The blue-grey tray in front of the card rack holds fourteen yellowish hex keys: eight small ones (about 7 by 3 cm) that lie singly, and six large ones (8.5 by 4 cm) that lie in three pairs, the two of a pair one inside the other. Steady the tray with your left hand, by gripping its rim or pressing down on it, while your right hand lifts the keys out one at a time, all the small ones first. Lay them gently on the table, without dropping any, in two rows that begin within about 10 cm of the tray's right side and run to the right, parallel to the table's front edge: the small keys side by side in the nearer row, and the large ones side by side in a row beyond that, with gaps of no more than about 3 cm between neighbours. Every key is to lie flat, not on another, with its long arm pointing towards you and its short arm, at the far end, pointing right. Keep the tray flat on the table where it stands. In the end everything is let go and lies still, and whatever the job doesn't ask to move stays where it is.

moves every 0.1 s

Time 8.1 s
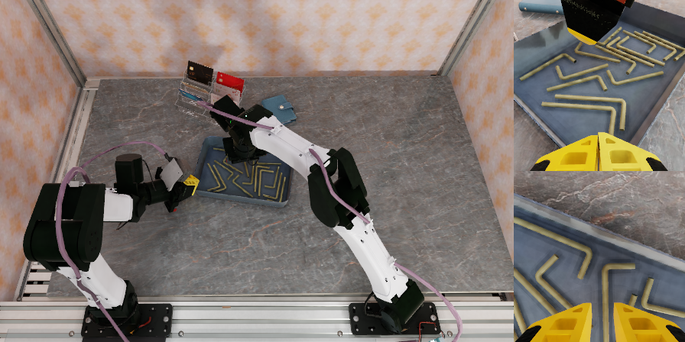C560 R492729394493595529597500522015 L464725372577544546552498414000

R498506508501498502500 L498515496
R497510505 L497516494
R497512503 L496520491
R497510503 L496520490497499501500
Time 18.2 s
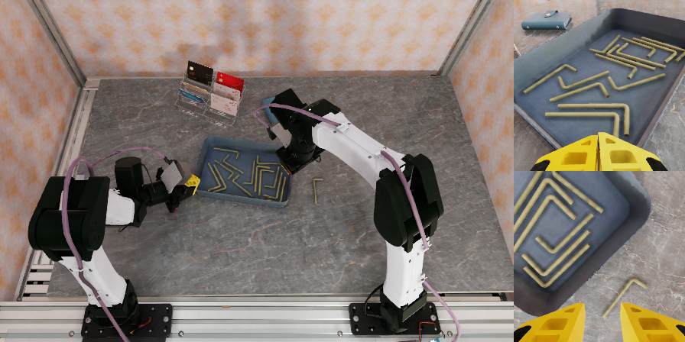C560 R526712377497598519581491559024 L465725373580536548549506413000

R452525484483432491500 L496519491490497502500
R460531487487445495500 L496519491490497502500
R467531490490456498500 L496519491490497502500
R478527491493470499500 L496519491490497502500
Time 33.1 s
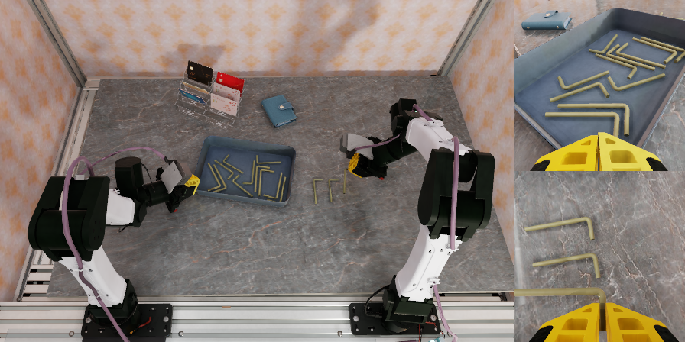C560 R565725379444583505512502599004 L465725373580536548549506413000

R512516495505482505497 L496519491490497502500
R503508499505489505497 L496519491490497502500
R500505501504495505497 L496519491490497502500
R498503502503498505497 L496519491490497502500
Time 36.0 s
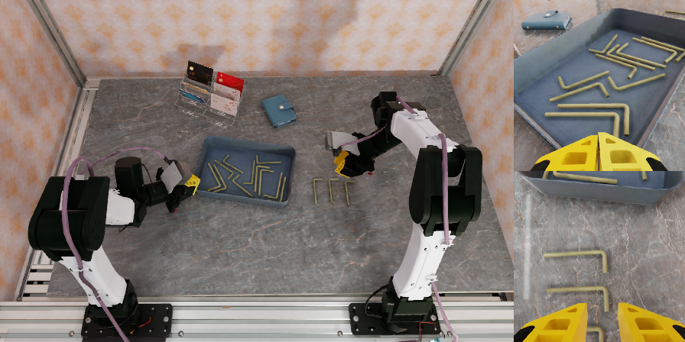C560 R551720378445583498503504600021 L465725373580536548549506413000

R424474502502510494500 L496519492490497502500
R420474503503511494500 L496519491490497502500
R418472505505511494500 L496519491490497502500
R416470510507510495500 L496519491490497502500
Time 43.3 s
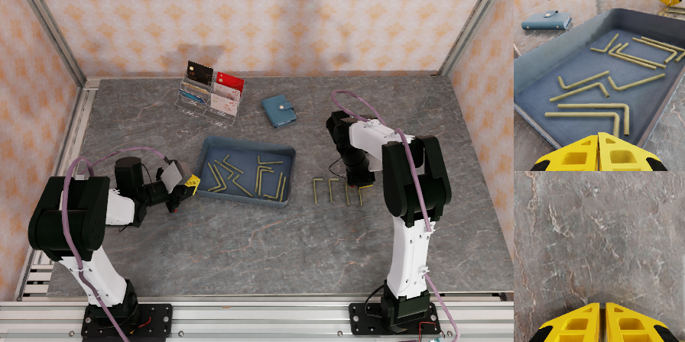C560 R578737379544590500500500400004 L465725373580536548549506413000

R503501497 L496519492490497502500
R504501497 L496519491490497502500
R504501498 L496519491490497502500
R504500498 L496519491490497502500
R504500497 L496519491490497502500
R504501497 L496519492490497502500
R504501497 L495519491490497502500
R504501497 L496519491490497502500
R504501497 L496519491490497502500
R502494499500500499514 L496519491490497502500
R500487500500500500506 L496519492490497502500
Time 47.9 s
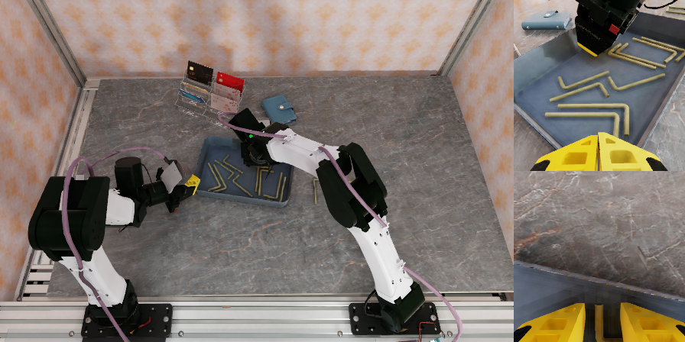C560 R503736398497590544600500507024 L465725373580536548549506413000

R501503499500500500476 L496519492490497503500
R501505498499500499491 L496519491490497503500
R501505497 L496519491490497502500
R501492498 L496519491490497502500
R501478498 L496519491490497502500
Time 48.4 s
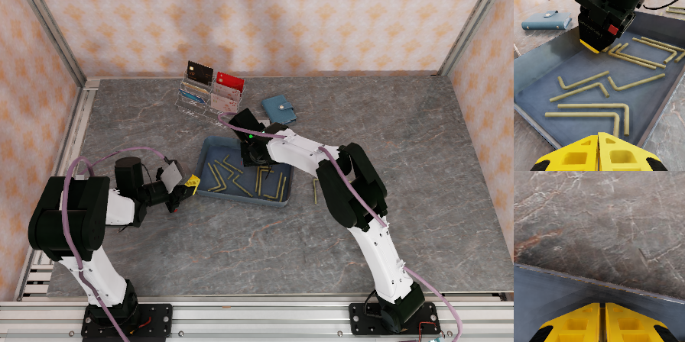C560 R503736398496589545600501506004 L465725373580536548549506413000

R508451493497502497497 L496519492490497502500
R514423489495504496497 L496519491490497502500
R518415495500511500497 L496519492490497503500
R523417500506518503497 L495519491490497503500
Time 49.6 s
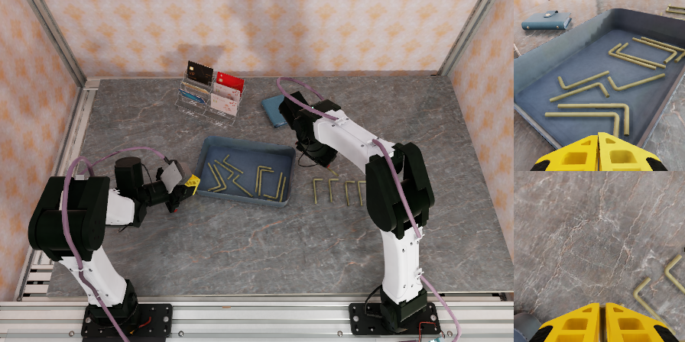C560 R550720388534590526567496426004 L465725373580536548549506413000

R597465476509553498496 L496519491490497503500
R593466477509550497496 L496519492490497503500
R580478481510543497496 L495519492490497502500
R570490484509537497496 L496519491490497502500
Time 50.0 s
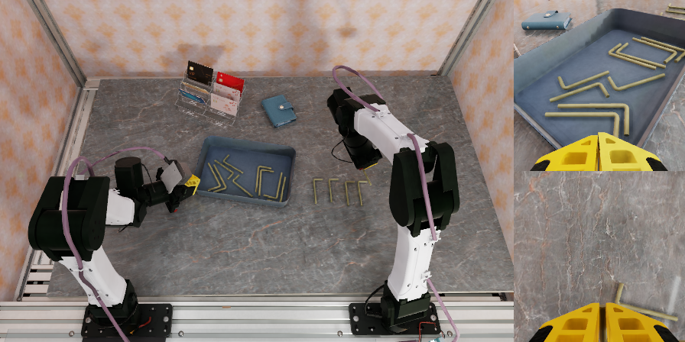C560 R578720383544589508523497403004 L465725373580536548549506413000

R552503486508527497496 L496519491490497502500
R539509494509520497496 L496519491490497502500
R525512499508513497496 L496519491490497502500
R518512502507508497496 L496519492490497502500
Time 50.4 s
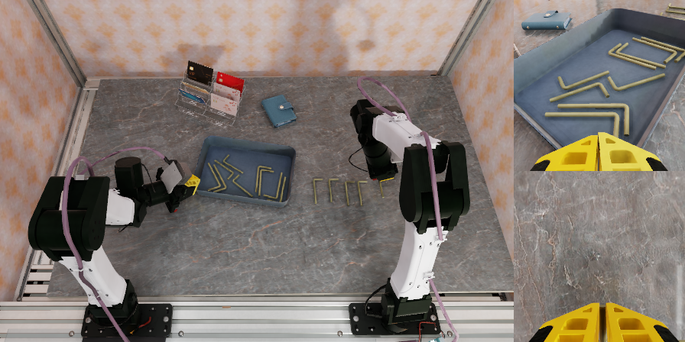C560 R589727379545589500504498400004 L465725373580536548549506413000

R511511503505505497496 L496519491490497503500
R509511501503503497496 L496519492490497502500
R508505501503503497496 L496519492490497502500
R507501501503502497496 L496519491490497502500
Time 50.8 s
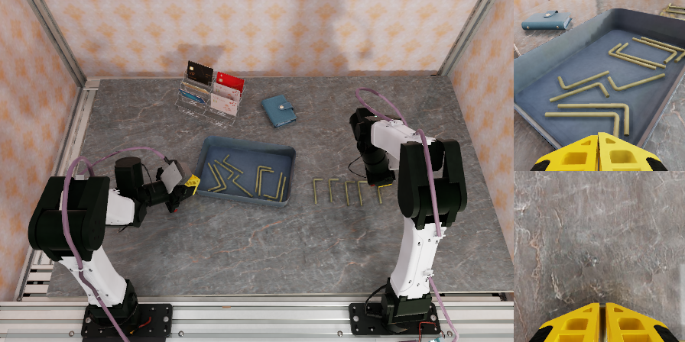C560 R590735378545589500501499400004 L465725373580536548549506413000

R507498502503502497496 L496519491490497503500
R507498502503502497496 L496519492490497503500
R504499500501501498496 L495519492490497502500
R501501498499501500496 L496519491490497502500
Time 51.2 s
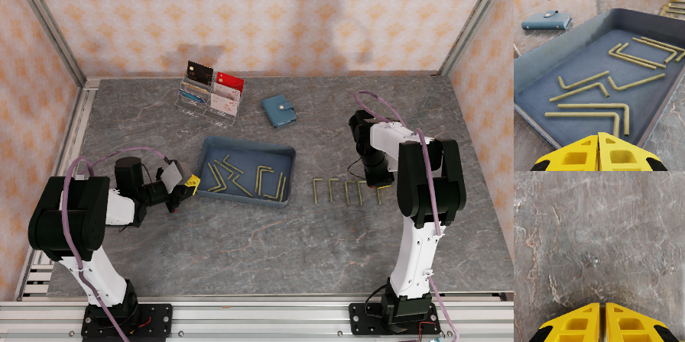C560 R590737379545589500501500400004 L465725373580536548549506413000

R501501498 L496519491490497502500
R501501498 L496519491490497503500
R501501498 L496519491490497502500
R501501498 L496519492490497502500
R501501498 L496519491490497502500
R501501498 L496519492490497502500
R501501498 L496519492490497503500
R501501498 L496519492490497503500
R500494499500500500514 L496519491490497502500
R500487500500500500506 L496519491490497502500
R500476500500500500508 L496519491490497502500
R500465500 L496519491490497502500
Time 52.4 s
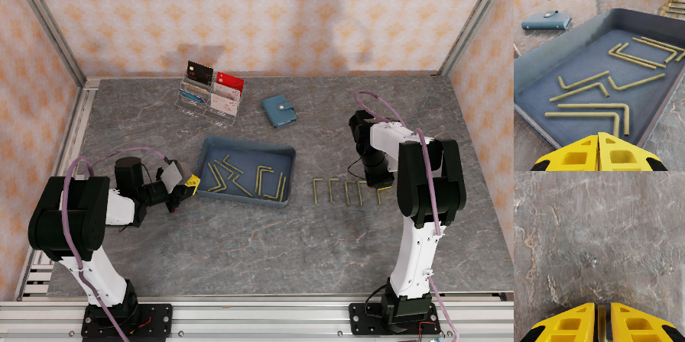C560 R590736378545589500501499400012 L465725373580536548549506413000

R495437492494495502509 L496519491490497502500
R491411484489491503507 L496519491490497503500
R476415487487480506500 L496519492490497503500
R462429488487471509500 L496519492490497502500
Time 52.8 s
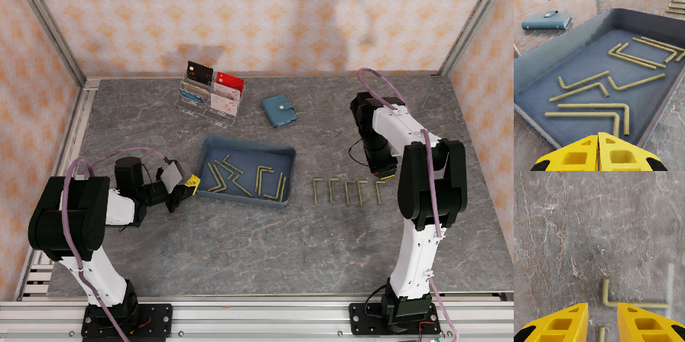C560 R586722380542591498511493401020 L465725373580536548549506413000

R441454484483457513500 L496519491490497502500
R429469482479448516500 L496519491490497502500
R418474484479439518500 L496519492490497502500
R411476487479433520500 L496519491490497503500
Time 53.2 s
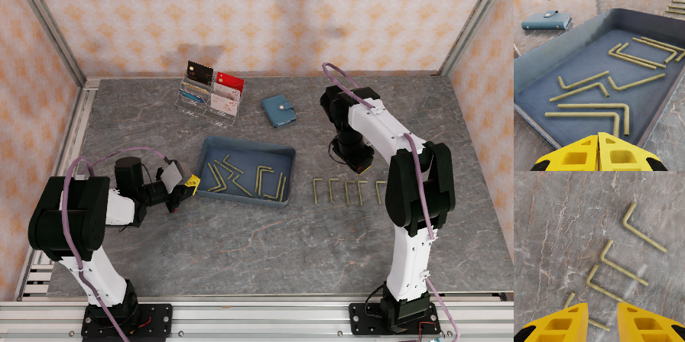C560 R566717379531595500553483417020 L465725373580536548549506413000

R407481487481428519500 L496519491490497502500
R406486485482425518500 L496519491490497502500
R406485484486424518500 L496519491490497502500
R406483485490424518500 L496519492490497503500
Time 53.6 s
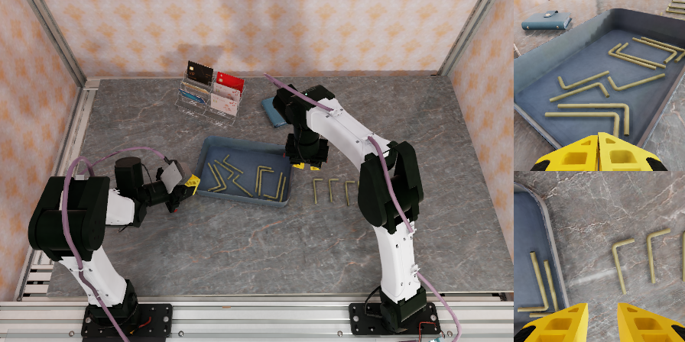C560 R534716378512599501597488477020 L465725373580536548549506413000

R408482488495426518500 L496519491490497502500
R410482490498428518500 L496519491490497502500
R420490493502437516500 L496519491490497502500
R428498495504446515500 L496519492490497503500
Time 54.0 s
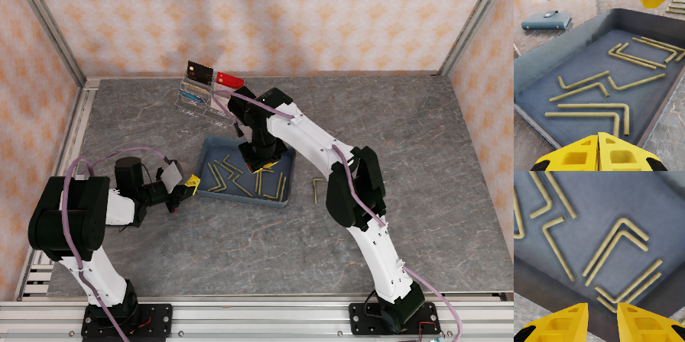C560 R502717376494600501585505552020 L465725373580536548549506413000

R447511495504459511500 L496519491490497503500
R455518501505470511500 L496519492490497502500
R469518502504481509500 L496519491490497502500
R478518502503488507500 L496519491490497502500
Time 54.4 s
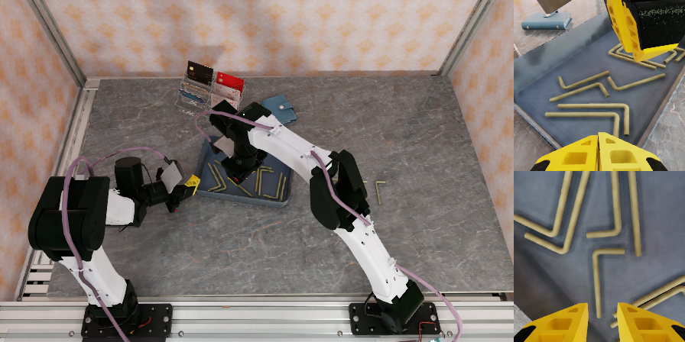C560 R491728375489599499567508574020 L465725373580536548549506413000

R487515500501493505500 L496519491490497502500
R490513499501496504500 L496519491490497503500
R492507499501497504500 L496519492490497503500
R492502499501497504500 L496519492490497502500
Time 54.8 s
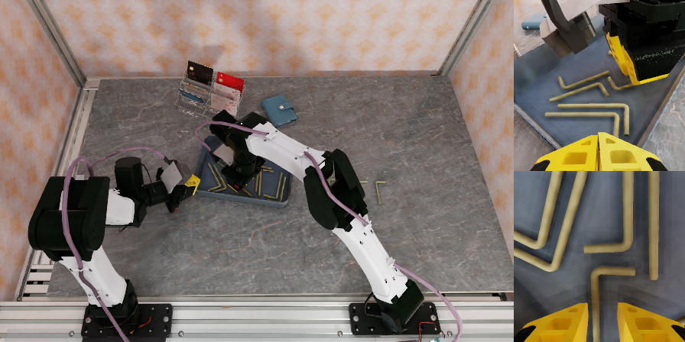C560 R491735375489599498565509576020 L465725373580536548549506413000

R491498500501498504500 L496519491490497502500
R491497499501498504500 L496519491490497502500
R495499499500499503500 L496519491490497502500
R498501498500499501500 L496519492490497503500
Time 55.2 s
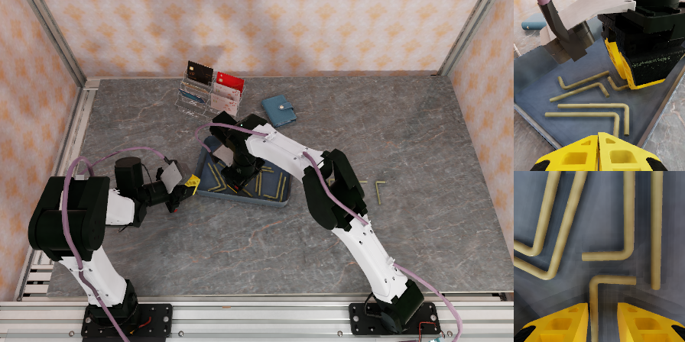C560 R490737375488599499565508576020 L465725373580536548549506413000

R497501498 L496519491490497503500
R497501498 L496519492490497502500
R497501498 L496519491490497502500
R497501498 L496519491490497502500
R497501498 L496519491490497502500
R497501498 L495519492490497503500
R497501498 L496519491490497502500
R497501498 L496519491490497502500
R497502498500499501480 L496519491490497502500
R497503498500499501480 L496519491490497502500
R498490497499500501493 L496519491490497503500
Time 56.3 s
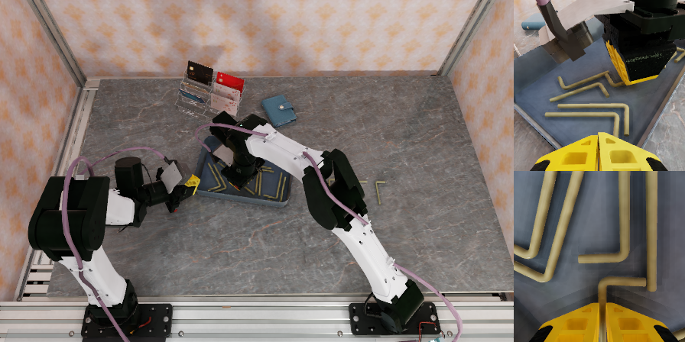C560 R490737376489599500565507576004 L465725373580536548549506413000

R499477497 L496519491490497502500
R506446494499501501500 L496519491490497502500
R512415492500502502500 L496519491490497502500
R519411497503505505496 L496519491490497503500
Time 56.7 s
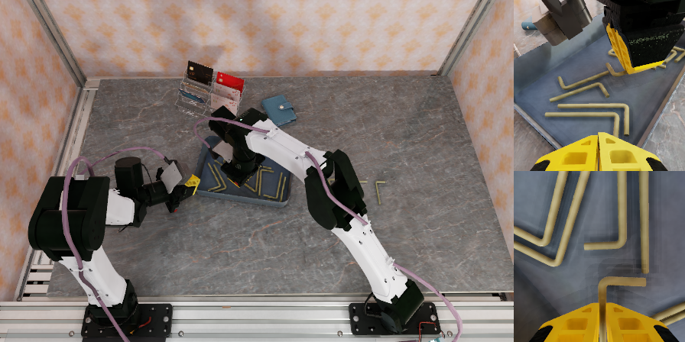C560 R491730375490599499565508576004 L465725373580536548549506413000

R525415503506508508496 L496519492490497502500
R544431502506513508496 L496519492490497502500
R560445503505517507496 L496519491490497502500
R575458501504519506496 L496519492490497503500
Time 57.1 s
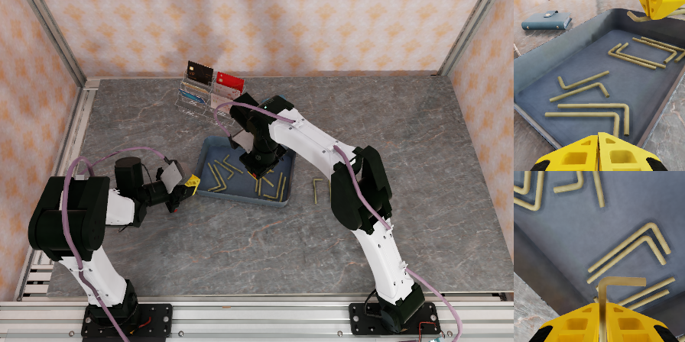C560 R507720374490600499573508568004 L465725373580536548549506413000

R579463503505521507496 L496519491490497502500
R582464503507521507496 L496519492490497502500
R583464502507521507496 L496519492490497502500
R583465502508521507496 L496519491490497503500
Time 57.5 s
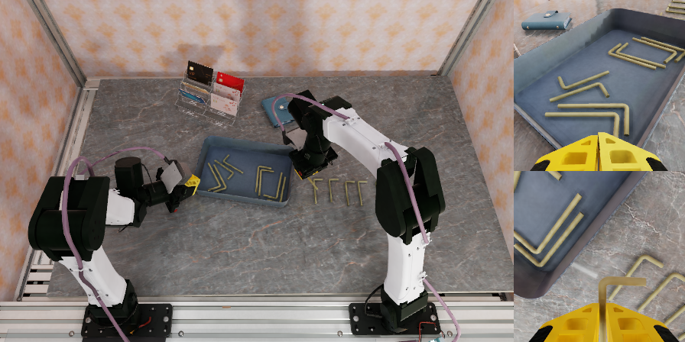C560 R537718373492600499588508548004 L465725373580536548549506413000

R584468501508520507496 L496519492490497502500
R584470500507519506496 L496519491490497502500
R584472500507518505496 L496519491490497502500
R579474502509517504496 L496519492490497503500
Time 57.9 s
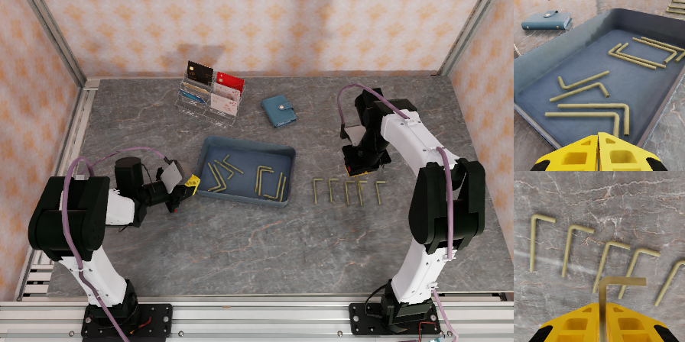C560 R567717373490600502597509523004 L465725373580536548549506413000

R574476502509516504496 L496519492490497502500
R562486505511513503496 L496519492490497502500
R552495509512510502496 L496519491490497502500
R535508508511506501496 L496519492490497503500
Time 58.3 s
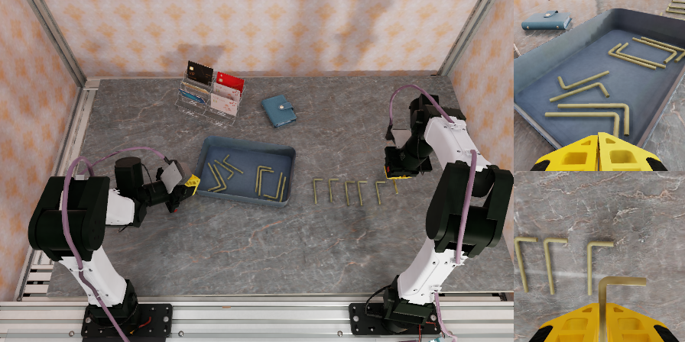C560 R590720372491599505600509503004 L465725373580536548549506413000

R524515509510504501496 L496519491490497503500
R513518508509502501496 L496519491490497502500
R507519508507501502496 L496519491490497502500
R504515508506500502496 L496519491490497502500
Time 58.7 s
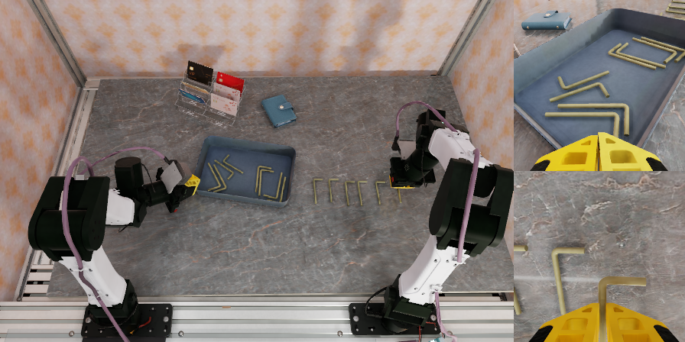C560 R595730371491599507600509500004 L465725373580536548549506413000

R502511509506500502496 L496519492490497502500
R500506509506499501496 L496519491490497502500
R500502508506499501496 L496519491490497503500
R500500508505499501496 L496519492490497502500
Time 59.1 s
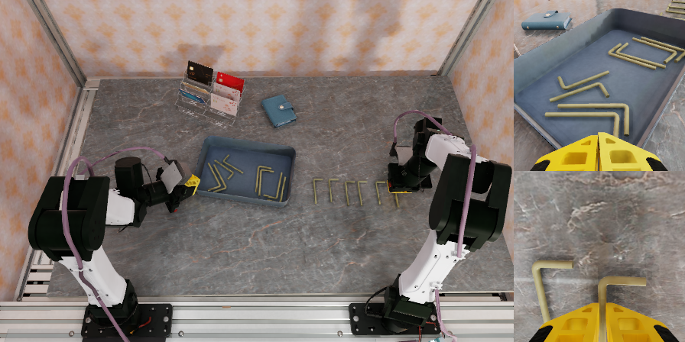C560 R595735371490599507600510500004 L465725373580536548549506413000

R500500507505500501496 L496519491490497502500
R500501505503500501496 L496519491490497502500
R499502502501500500496 L496519492490497502500
R499501502 L496519492490497503500
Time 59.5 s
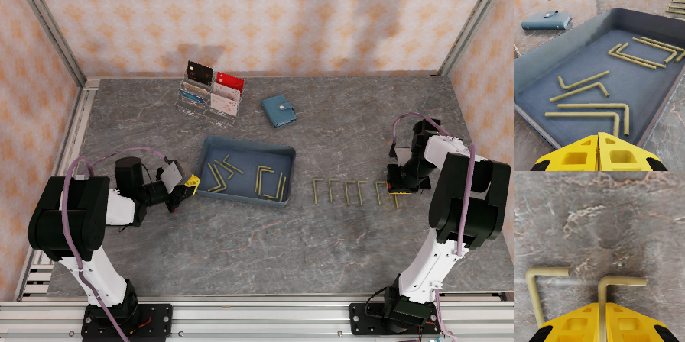C560 R595737371491599508600509500004 L465725373580536548549506413000

R500501502 L496519491490497503500
R501501502 L496519492490497502500
R501501502 L496519491490497502500
R500501502 L496519491490497502500
R501501502 L496519491490497502500
R501501502 L496519492490497503500
R501501502 L496519492490497502500
R500494501500500500514 L496519491490497502500
R500487500500500500506 L496519491490497502500
R500477500500500500507 L496519491490497503500
R502467501 L496519491490497503500
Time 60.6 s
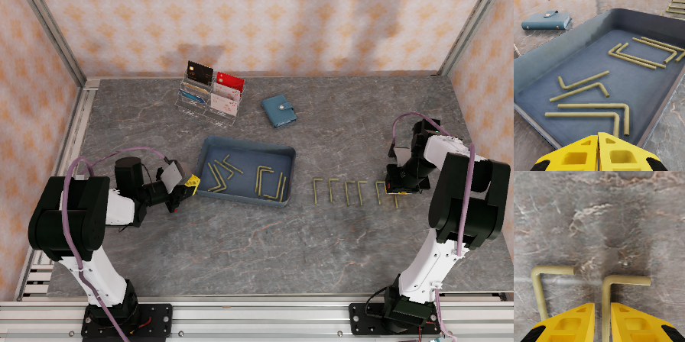C560 R594737371489599507599511501012 L465725373580536548549506413000

R498439495498503500500 L496519491490497502500
R493413490496505500500 L496519491490497502500
R485414497500508500500 L496519491490497502500
R476425502505511499500 L496519491490497502500
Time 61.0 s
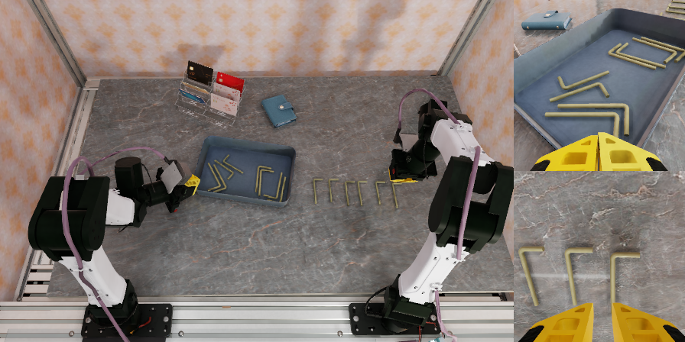C560 R593721373489599506599511497012 L465725373580536548549506413000

R459451501505514500500 L496519492490497503500
R448467502504518501500 L496519492490497503500
R435472505504521502500 L496519492490497502500
R428473507506523503500 L496519491490497502500
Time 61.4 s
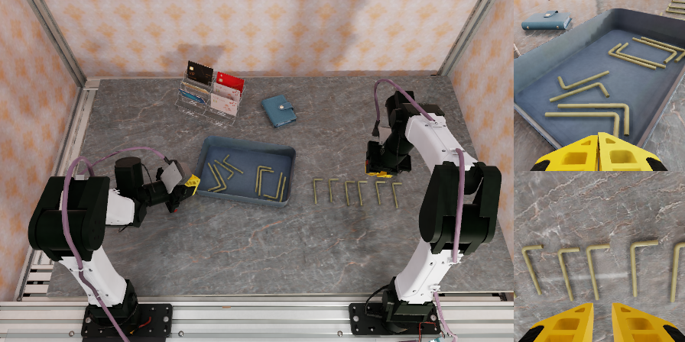C560 R574718374488599505598512486012 L465725373580536548549506413000

R422472510507524503500 L496519491490497502500
R418472514509526504500 L496519491490497502500
R416472519509526504500 L496519491490497502500
R414477521509526505500 L496519492490497503500
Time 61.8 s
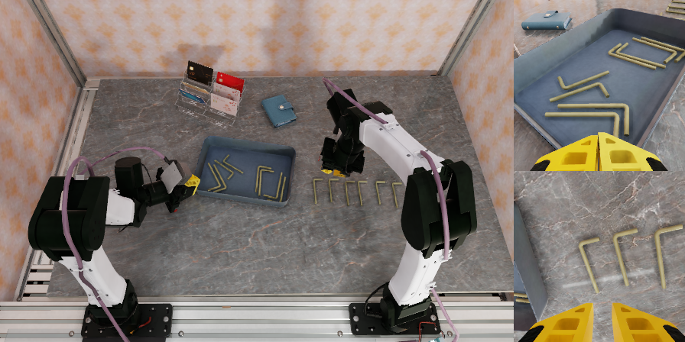C560 R545715374487599508595515472012 L465725373580536548549506413000

R414482520507526505500 L496519492490497503500
R415483518506525506500 L496519492490497502500
R415484518505524506500 L496519491490497502500
R416485517505523506500 L496519491490497502500
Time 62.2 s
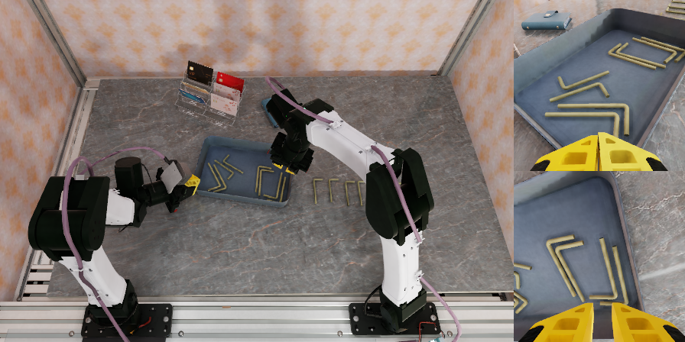C560 R515717379485598512588519457012 L465725373580536548549506413000

R424495513503521504500 L496519492490497503500
R431503509500519502500 L496519491490497503500
R446508506499515499500 L496519491490497502500
R457508506499513498500 L496519491490497502500
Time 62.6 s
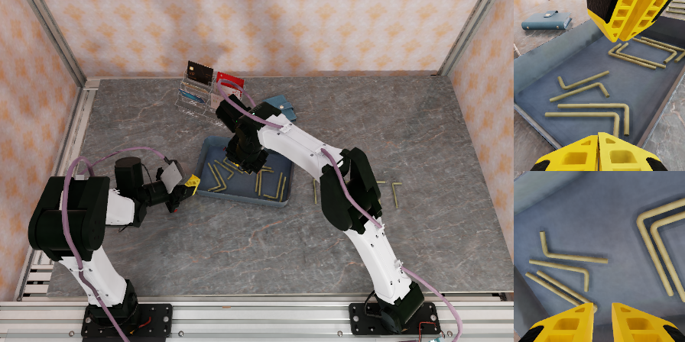C560 R490724382483598514581522446012 L465725373580536548549506413000

R472504504500510499500 L496519491490497502500
R480498504501507500500 L496519491490497502500
R489493504502505500500 L495519492490497503500
R492490505503503501500 L496519492490497502500
